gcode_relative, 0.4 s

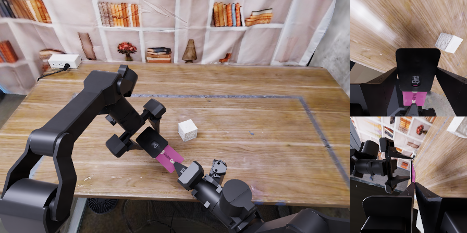R 341 26 128, 71 70 -6, 20 -27 -94, 0. L 427 115 130, 7 -38 -92, 67 -67 33, 60. Camera 50 28 644, 68 1 -73, 2 -100 0

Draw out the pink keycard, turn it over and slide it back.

T1 G91 G1 X-6.2 Y-6.4 Z0.1 A0.0 B0.0 C0.0 S0.0
T2 G91 G1 X0.0 Y0.0 Z0.0 A0.0 B0.0 C0.0 S19.9
